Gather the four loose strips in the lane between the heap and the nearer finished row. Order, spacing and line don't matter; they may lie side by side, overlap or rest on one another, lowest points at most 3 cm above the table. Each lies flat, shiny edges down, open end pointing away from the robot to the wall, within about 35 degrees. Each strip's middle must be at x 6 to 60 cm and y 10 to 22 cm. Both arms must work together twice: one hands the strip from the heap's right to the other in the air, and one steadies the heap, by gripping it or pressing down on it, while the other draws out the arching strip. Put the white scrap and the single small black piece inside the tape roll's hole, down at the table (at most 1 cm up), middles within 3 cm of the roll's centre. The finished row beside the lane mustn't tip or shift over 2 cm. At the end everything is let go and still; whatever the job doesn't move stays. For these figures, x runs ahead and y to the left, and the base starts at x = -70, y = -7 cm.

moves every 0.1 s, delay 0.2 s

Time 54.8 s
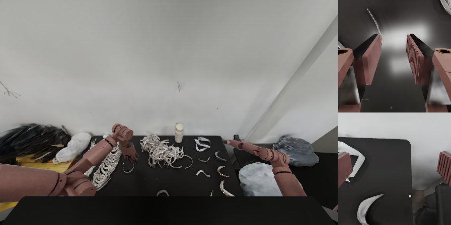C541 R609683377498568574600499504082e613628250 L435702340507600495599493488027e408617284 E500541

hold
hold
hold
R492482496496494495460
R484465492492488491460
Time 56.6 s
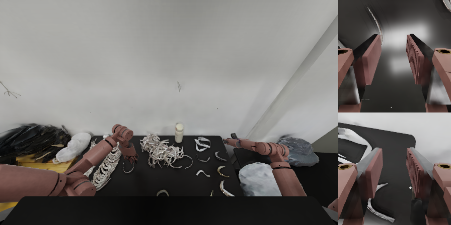C541 R602684372500575566599490512026e609628252 L435702340507600494599493488027e408617284 E500541

R455543473495499497500e466499488
R446539472496497497500e464497487
R440532472497495497500e463495488
R435524474498492498500e465494489
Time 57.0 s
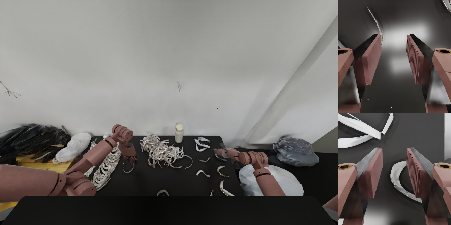C541 R581703360504580560598485514026e594627247 L435702340507600494599493488027e408617284 E500541

R434516477499491498500e468493491
R437508480501492499500e472492492
R444503485502492500500e477492493
R458500489501494500500e483494495
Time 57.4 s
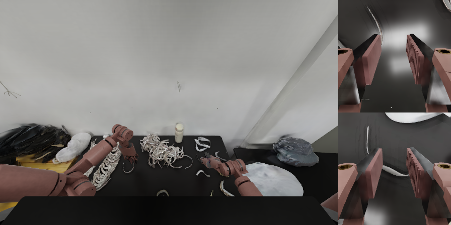C541 R555709351499580560595482526026e582625244 L435702340507600494599493488027e408617284 E500541

R474499493501496500500e490496497
R489499497e496499498
R498501499
hold
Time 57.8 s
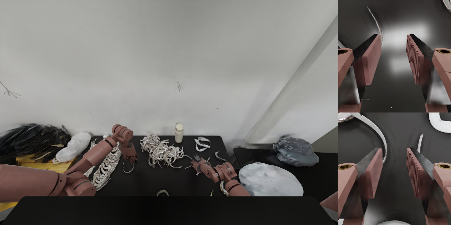C541 R545709349496579561593481531026e577623242 L435702340507600494599493488027e408617284 E500541

hold
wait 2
R497504502
R494508505
R492509506
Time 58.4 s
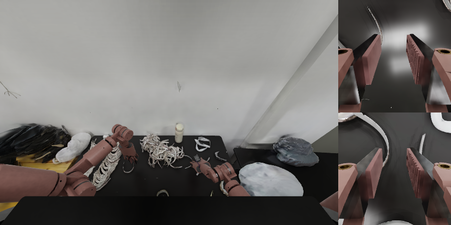C541 R545711348496579561593481531026e577623243 L435702340507600494599493488027e408617284 E500541

R495510507
R498511508
R499511509
R500511509
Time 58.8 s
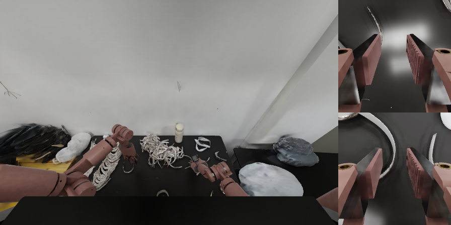C541 R542715352495579561593482531026e575622248 L435702340507600494599493488027e408617284 E500541

R500508507
R500503503
hold
R500500500500500500473e504501502
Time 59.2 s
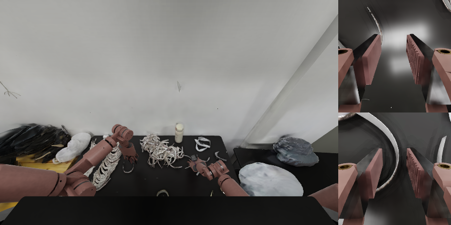C541 R542718354495579561593482531026e574622252 L435702340507600494599493488027e408617284 E500541

R500500500500500500473e505502502
R500500501500500500485
hold
hold
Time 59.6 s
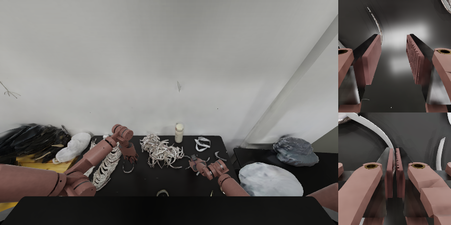C541 R542717354495579561594483530002e575622252 L435702340507600494599493488027e408617284 E500541

hold
R506499497
R511498495
R513499495
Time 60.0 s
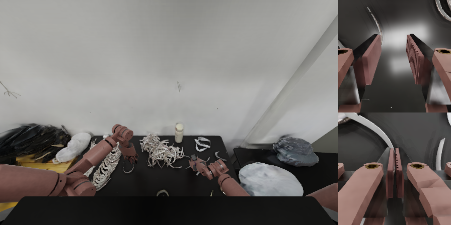C541 R543717354495579561594483530002e576623251 L435702340507600494599493489027e408617284 E500541

R511499496
R506477497500492500498
R501454499500484500498
R501469501500489500498
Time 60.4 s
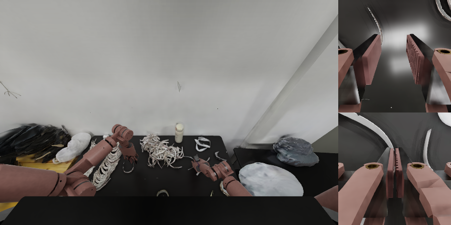C541 R547713352492580560592483535002e582625249 L435702340507600494599493488027e408617284 E500541

R502492501
hold
hold
hold
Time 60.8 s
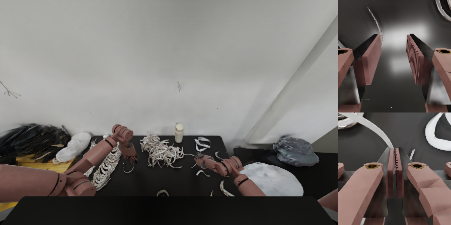C541 R548705353487579560588481544002e592627248 L435702340507600494599493488027e408617284 E500541

R482495490500494500498e500500497
R443483466500480500498e500499490
R418473445500470500498e501499486
R434476450500475501498e501499489
R472489477500489501498e501500495
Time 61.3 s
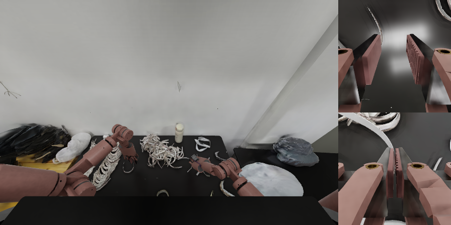C541 R524698337470580553571482568002e592626246 L435702340507600494599493488027e408617284 E500541

R495498496
hold
hold
hold
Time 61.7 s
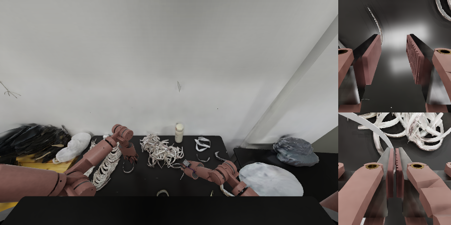C541 R519695334466579551567483572002e592626244 L435702340507600495599493488027e408617284 E500541

L505499502502503500500e501501499
L520495507506511499500e502501498
L539491509510521497500e503502497
L559486507514530495500e505503495
L575481500516536494500e507504493
L584478489516538492500e508503493
